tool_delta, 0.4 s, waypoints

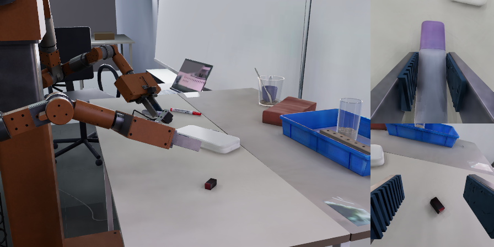R 6 294 783, 87 39 30, 39 -18 -90, 57. L -103 364 1276, 58 69 -44, -54 -7 -84, 25. Camera 401, 0 30 95, 100 0 0

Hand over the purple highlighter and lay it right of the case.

R537470496515495528495 L549520497492512473489
